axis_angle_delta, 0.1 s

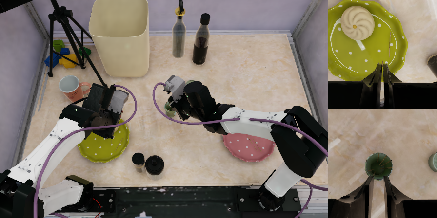R 320 -2 94, 60 58 -55, 74 -66 11, 13. L 215 219 107, 39 -18 -90, -43 -90 -1, 0. Camera -159 30 953, 48 1 -88, -1 -100 -1

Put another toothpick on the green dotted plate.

right position: -0.1 0.8 0.6; rotation: 0.71 -0.56 0.44 3.4
left position: -0.7 0.4 -0.8; rotation: 0.24 0.91 0.33 1.9; gripper: 0.0
